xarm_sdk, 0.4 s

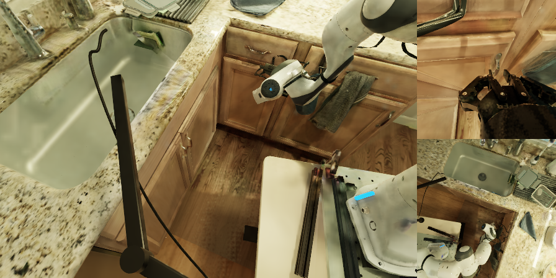R 243 -619 -302, -21 -70 -68, -96 29 0, 38. Camera 434 240 520, 10 -52 -85, -98 -19 0
arm.set_servo_cartesian([243.5, -619.0, -301.8, 179.8, -47.0, -106.5])
arm.set_gripper_position(369)

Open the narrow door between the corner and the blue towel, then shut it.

arm.set_servo_cartesian([244.7, -625.6, -306.4, 179.7, -46.9, -105.2])
arm.set_gripper_position(365)
